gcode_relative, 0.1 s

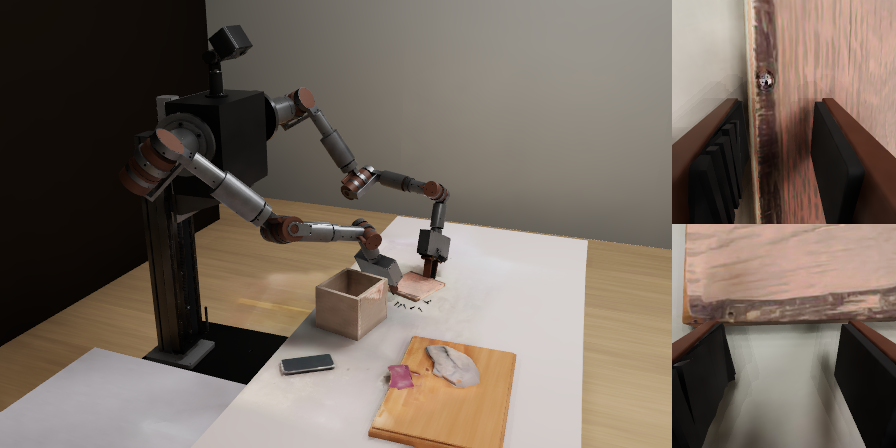R 464 146 30, 21 45 -87, 90 -43 0, 46. L 570 302 25, 0 -50 -87, -36 -81 47, 26. Camera 940 -1679 936, -32 88 -34, 94 34 0

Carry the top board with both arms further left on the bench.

T1 G91 G1 X-1.0 Y0.5 Z0.1 A0.0 B-0.5 C0.2 S46.4
T2 G91 G1 X0.0 Y0.0 Z0.0 A0.0 B0.0 C0.0 S26.0
